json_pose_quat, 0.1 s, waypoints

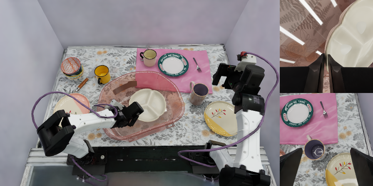R 298 -351 285, 91 -6 -41, -10 -99 -8, 91. L 202 66 48, 54 -7 -84, 69 -54 49, 5. Camera -186 20 958, 51 2 -86, 0 -100 -2
{"right": {"position": [0.298, -0.351, 0.285], "rotation": [0.005, -0.838, 0.065, -0.541], "gripper": 0.091}, "left": {"position": [0.202, 0.066, 0.048], "rotation": [0.164, 0.846, 0.452, 0.232], "gripper": 0.005}}

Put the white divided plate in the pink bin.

{"left": {"position": [0.194, 0.077, 0.036], "rotation": [0.144, 0.855, 0.441, 0.232], "gripper": 0.000}}
